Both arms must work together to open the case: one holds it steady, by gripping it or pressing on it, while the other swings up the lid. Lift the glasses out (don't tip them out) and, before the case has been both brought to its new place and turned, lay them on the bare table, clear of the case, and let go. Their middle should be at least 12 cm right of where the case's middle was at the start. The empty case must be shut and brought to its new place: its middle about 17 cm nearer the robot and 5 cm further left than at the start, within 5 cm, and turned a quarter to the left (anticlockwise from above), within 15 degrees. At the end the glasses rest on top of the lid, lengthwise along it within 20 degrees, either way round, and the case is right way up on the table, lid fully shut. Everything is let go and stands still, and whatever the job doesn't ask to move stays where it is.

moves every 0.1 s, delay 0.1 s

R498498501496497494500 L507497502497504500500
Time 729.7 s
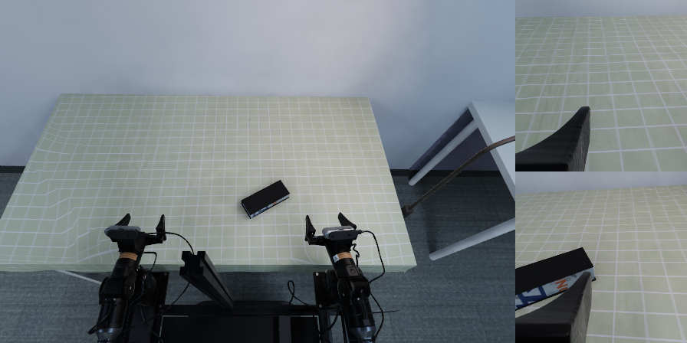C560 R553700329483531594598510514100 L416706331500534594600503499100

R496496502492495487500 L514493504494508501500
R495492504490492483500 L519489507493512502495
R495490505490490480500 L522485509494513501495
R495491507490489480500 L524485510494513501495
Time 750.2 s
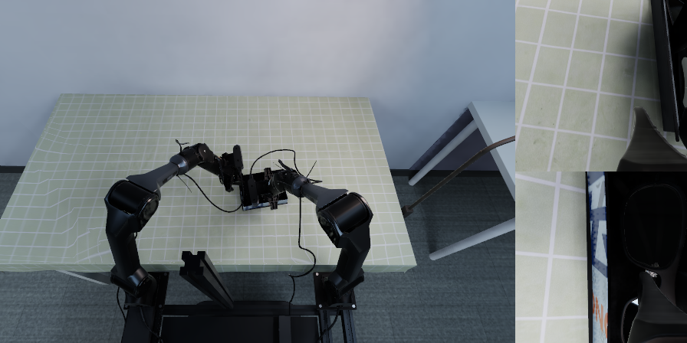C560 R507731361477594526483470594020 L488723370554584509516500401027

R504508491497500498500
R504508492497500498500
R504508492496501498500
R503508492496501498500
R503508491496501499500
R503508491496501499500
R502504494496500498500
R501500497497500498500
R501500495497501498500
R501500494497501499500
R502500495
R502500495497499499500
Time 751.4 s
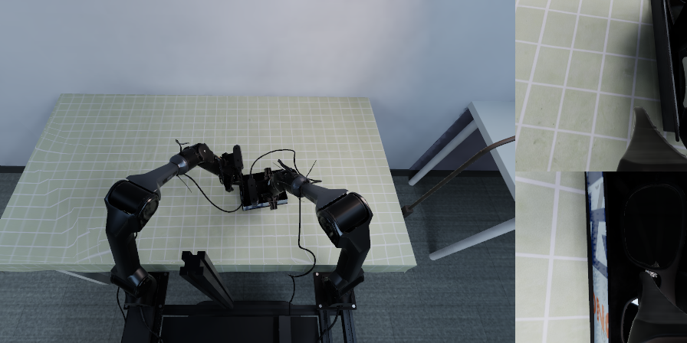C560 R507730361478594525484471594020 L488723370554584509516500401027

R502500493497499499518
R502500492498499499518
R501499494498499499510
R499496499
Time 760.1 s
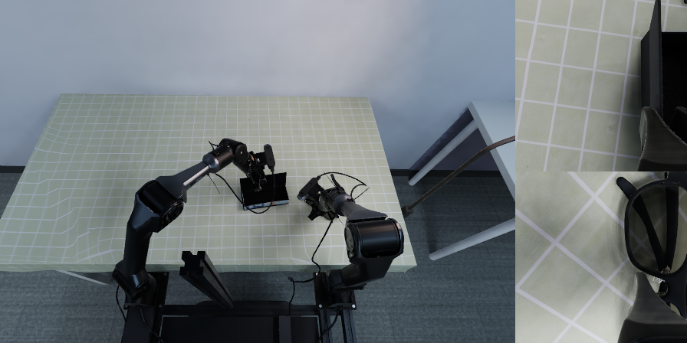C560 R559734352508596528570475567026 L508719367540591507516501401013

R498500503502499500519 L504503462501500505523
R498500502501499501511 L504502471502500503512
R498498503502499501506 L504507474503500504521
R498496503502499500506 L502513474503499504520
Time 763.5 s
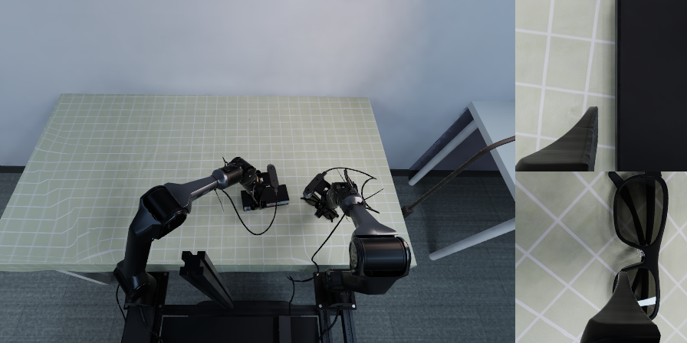C560 R561724350504597525568479570049 L505733358524597510515506401087

L501511500501500499488
L501505499501500499488
L501502499501500500488
L500502499501500500488
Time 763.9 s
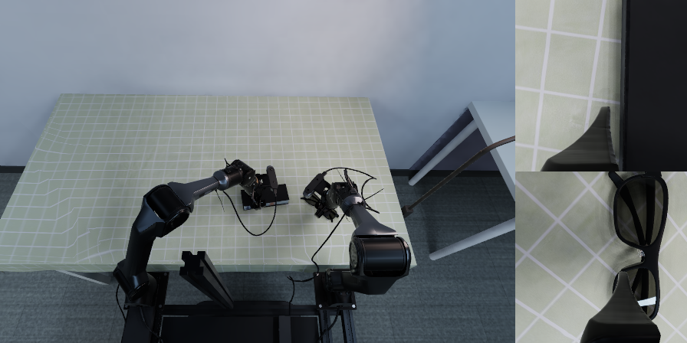C560 R561724350504597525568479570049 L505736359525596511516507401070

L500502499501500500488
L500502499501500500488
L500502499500500500494
L500502499500500500494
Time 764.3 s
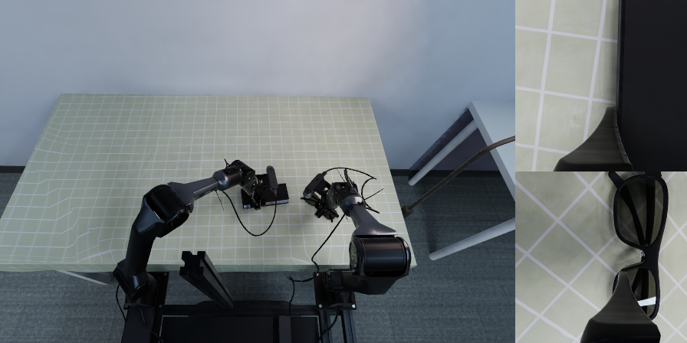C560 R561724350504597525568479570049 L505736359525596511516507402065

L500496499500500500494
L500490499500500500504
L500486499500493500500
L500483499500485500500
L499481497500478500500
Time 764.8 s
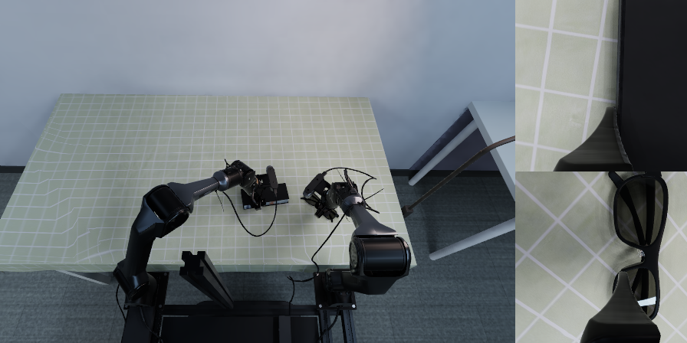C560 R561724350504597525568479570049 L505736359525596511517507402065

L499480496500476500500
L497483491500475500500
L497485487500475500500
L496488484500475500500
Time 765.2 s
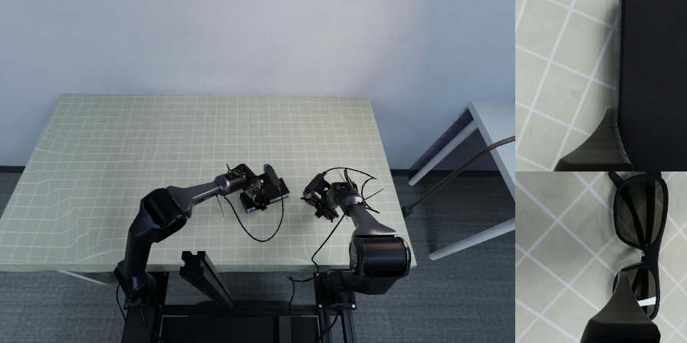C560 R561724350504597525568479570049 L506733357520596519544508411065

L496489482500475499500
L495490480501475499500
L495491478501475499500
L495491476501475499500
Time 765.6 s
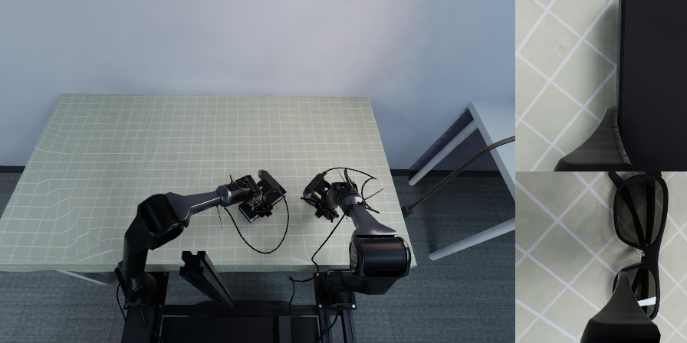C560 R561724350504597525568479570049 L505732351514596523564509424065

L494491474501474500500
L493491473501474500500
L492491472501474500500
L492492472501474500500
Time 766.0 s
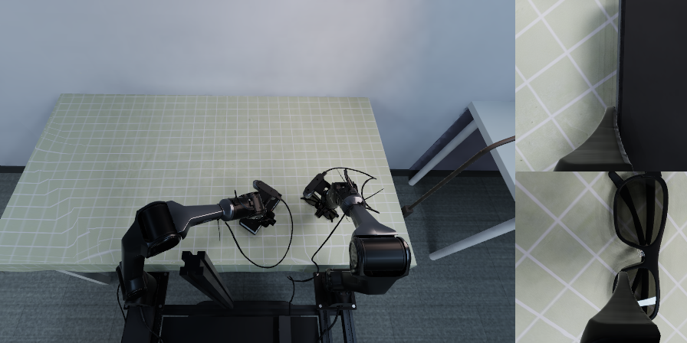C560 R561724350504597525568479570049 L504732340506596527584510446065

L492492471501474500500
L492492472501474500500
L491492473501474501500
L491492475502474501500
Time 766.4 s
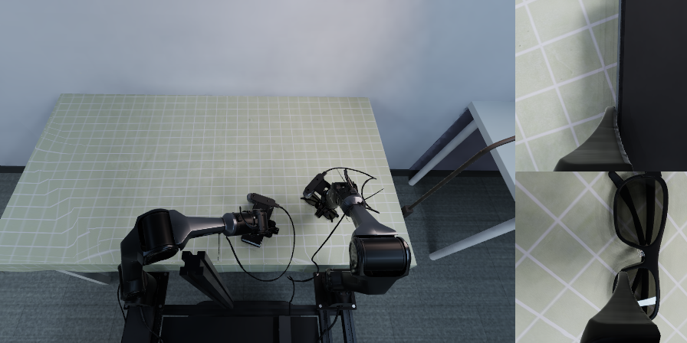C560 R561724350504597525568479570049 L502732330499596528595510471065

L491492476502474501500
L492493478502474501500
L493494480501474501500
L494496483501474501500
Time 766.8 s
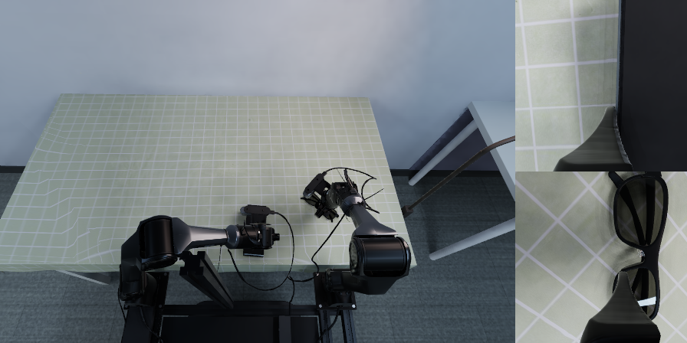C560 R561724350504597525568479570049 L501731322492596528599510494065

L496498485501473501500
L496501488501473501500
L497503491500474501500
L497501495500482501500
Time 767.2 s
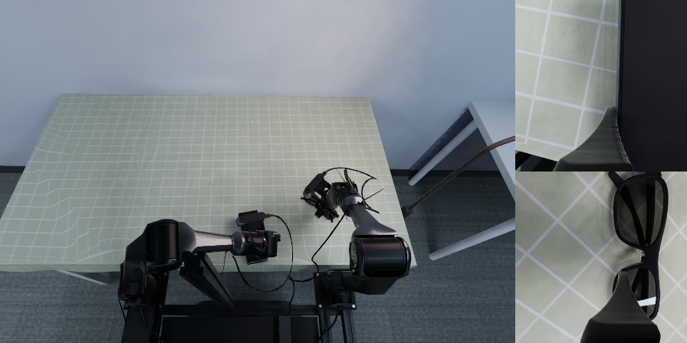C560 R561724350504597525568479570049 L499733317483595526596510525065

L498501498500483501500
L498502500501482501500
L498501501501483501500
L497502501500488501500
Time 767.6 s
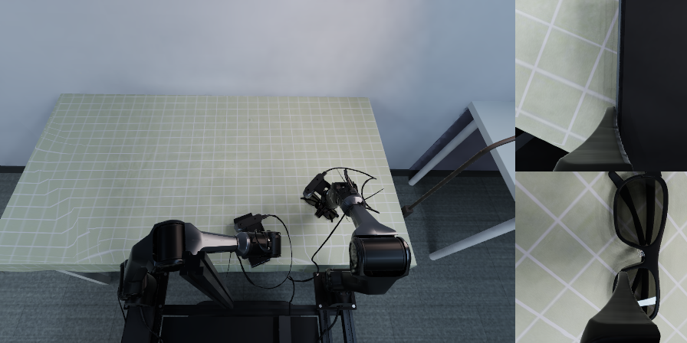C560 R561724350504597525568479570049 L499735316480595523590509542065

L497502502500493501500
L498504503500495502500
L498503503500496502500
L498503503500496502500
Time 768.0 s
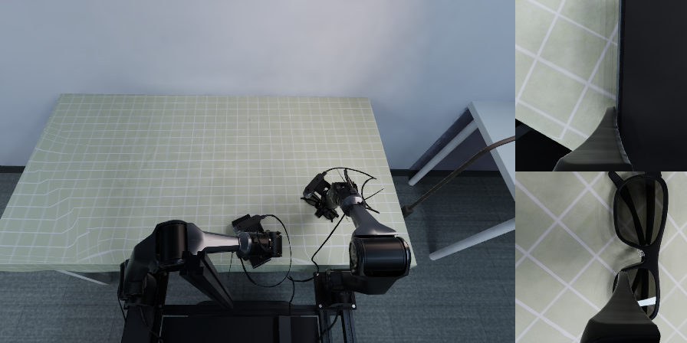C560 R561724350504597525568479570049 L499736315478595522588509547065

L498502503500497501500
L498501503500497502500
L498501503500497502500
L498501503500497502500
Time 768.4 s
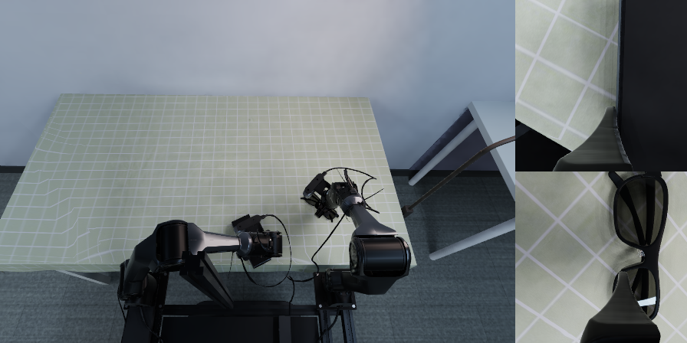C560 R561724350504597525568479570049 L499736315478595522588509547065

L498501502
L498501501
L498501501
L498501501
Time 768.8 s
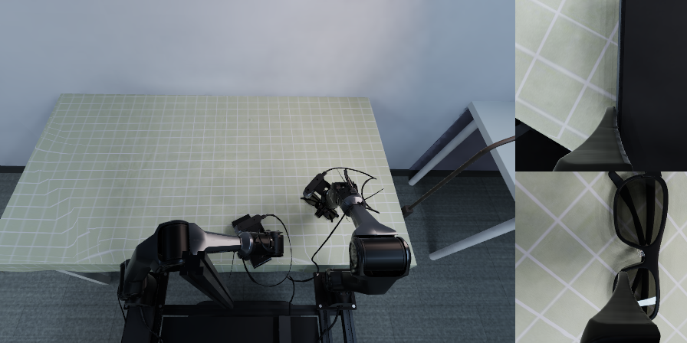C560 R561724350504597525568479570049 L499736316477595522587510548065

L498501501
L498501501
L498501500
L498501500
L498501500
L498501500
R497509503500502500500 L498501500500500500520
R493517506500503500500 L498501500500500500520
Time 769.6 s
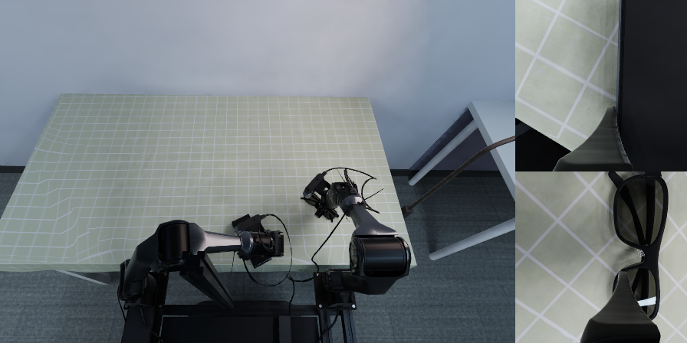C560 R561724350504597525568479570049 L499737316477595521586510549068

R493523506500503500495 L500496499500501500519
R496525504500501499495 L504489498500502498509
R499521501500500499492 L505475498502502494500
R499516499499499499492 L506461498503502490500
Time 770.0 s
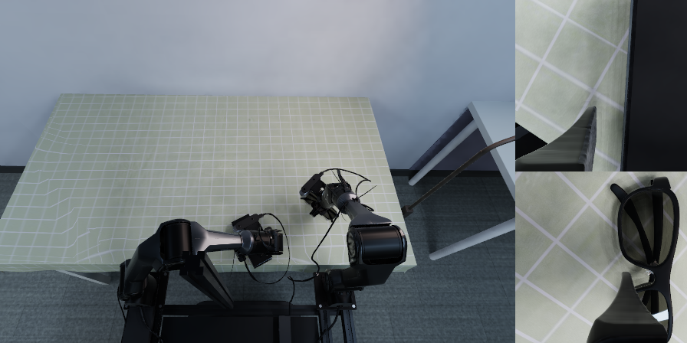C560 R559729352504597526571479568045 L497738317474594521585512551091

R500510498499499499492 L498452500505506490500
R500507498499499499492 L489451503507509492500
R500506497499499499492 L486458504508511495500
R500506497499498499492 L478471508506511500500
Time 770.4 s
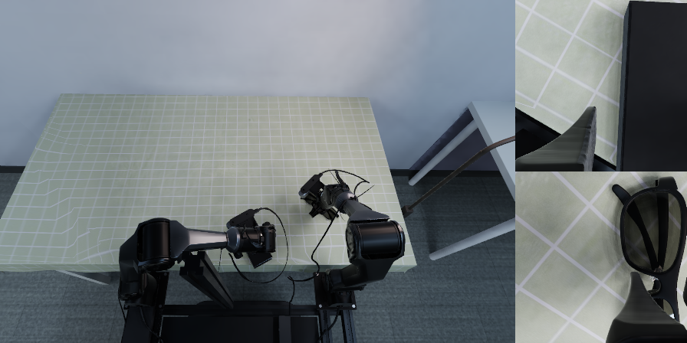C560 R559731353504596526571479567032 L496725318483595525587502550091

R500506497499498499492 L470482510504512504500
R500506497499498499492 L462488513502512507500
R500505497499499499492 L472490511502510505500
R501505496498499499492 L472490512503510502500
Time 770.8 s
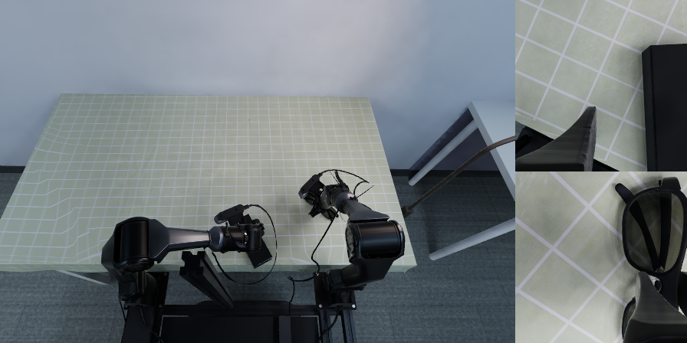C560 R559731353504596527570478567022 L485721320481594529591506542091

R501505495498500499492 L469489513504511500500
R501505495498500499492 L465490515505512499500
R501506494497500500492 L476491514504510498500
R501501494497500500495 L476491514505510498500
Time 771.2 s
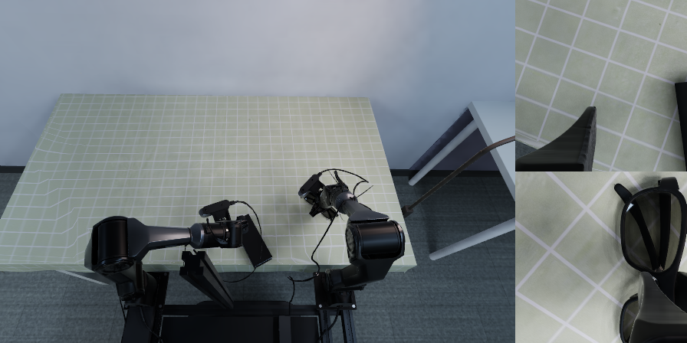C560 R559731354505596528570477568019 L474720324480593532593508536091

R501496494497500500495 L473491515505511497500
R501492494497501500506 L467491516506513497500
R501491495 L477492513505511497500
R491481493498503500500 L478492513505511497500
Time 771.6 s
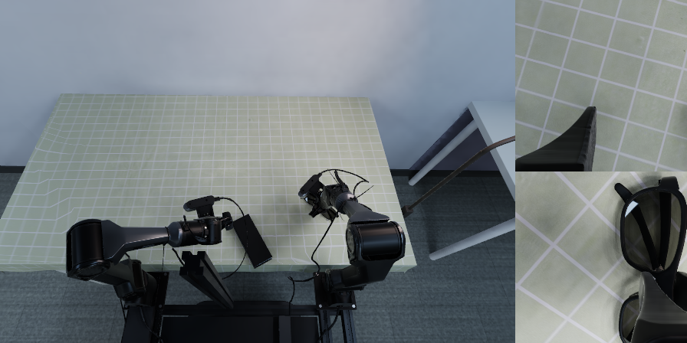C560 R559731352505596526569478569018 L461719328482591536596507528091

R482470494500505501500 L474491515506512497500
R476462494502506501500 L468491517506513498500
R483470498502505500500 L479492512505511498500
R479477496502505500500 L494493507504508498500
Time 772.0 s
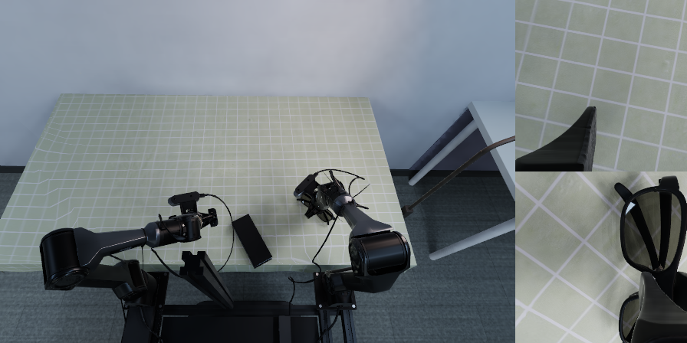C560 R553724349506597523572480567018 L450719332486590540598506521091

R471482493502506500500 L504493504503506498500
R463481490503507501500 L506493503503505497500
R473484494503506501500 L506493503503505497500
R473487494503506501500 L506493503503504497500
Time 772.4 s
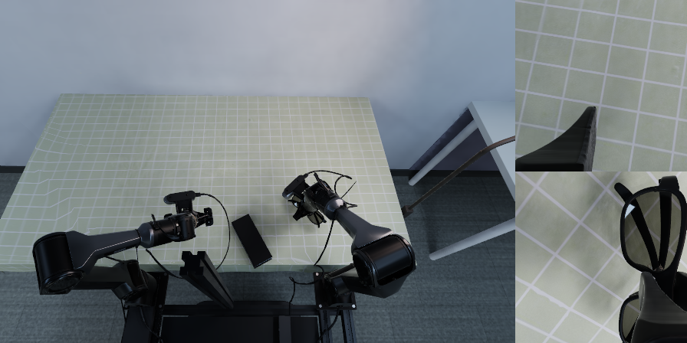C560 R544721345508597522574479564018 L449718333487590542598506519091

R468489492503506501500 L504495502502503499500
R462489489503507501500 L503497501
R470491493502506501500 L502498501
R470493492501506500500 L502499500
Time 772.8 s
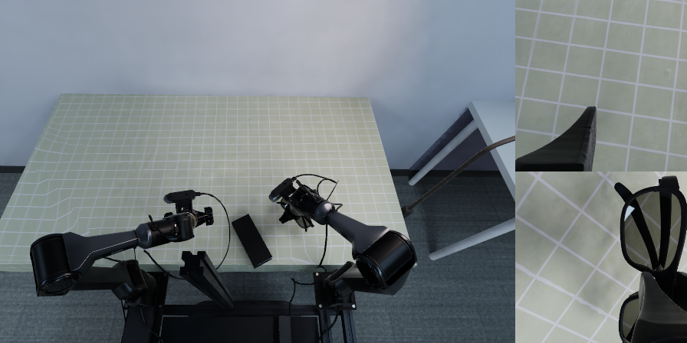C560 R534719342509597524577478560018 L449717334489589543598504517091

R467493491501506500500 L502499500
R464493489502507500500 L502499500
R471493492502506501500
R476493494502506501500
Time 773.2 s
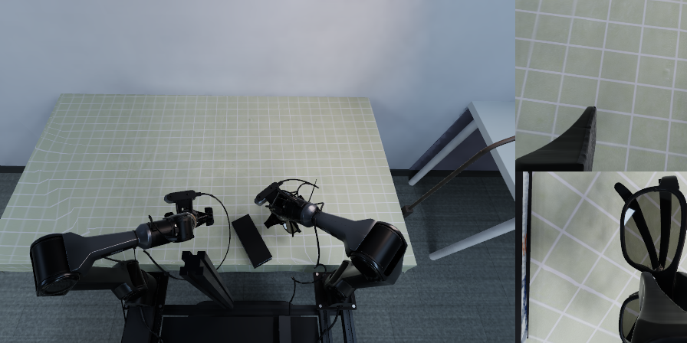C560 R523719338511597523579478557018 L449717334489589544599504516091

R479493495501505500500
R480493496501505500500
R483494497501504500500
R487494498501504501500
